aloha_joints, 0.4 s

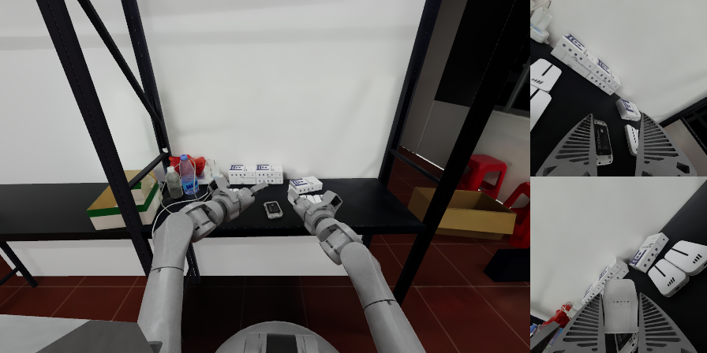R joints -81 5 -7 -97 50 -20 -14, 472 -57 96, 94 24 -22, -2 -64 -77, 58. L joints 76 -7 -10 -103 -45 50 5, 468 92 121, 88 -40 -27, -8 -67 73, 77. Base. Camera -241 27 557, 89 4 -46, 5 -100 -1
[1.325, -0.120, -0.166, -1.803, -0.786, 0.878, 0.091, 0.64, -1.421, 0.085, -0.129, -1.694, 0.873, -0.352, -0.249, 0.49, 0.000, 0.000, 0.000]

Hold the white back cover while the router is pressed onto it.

[1.381, -0.143, -0.207, -1.813, -0.948, 0.868, 0.082, 0.65, -1.450, 0.069, -0.085, -1.703, 1.041, -0.362, -0.186, 0.43, 0.000, 0.000, 0.001]
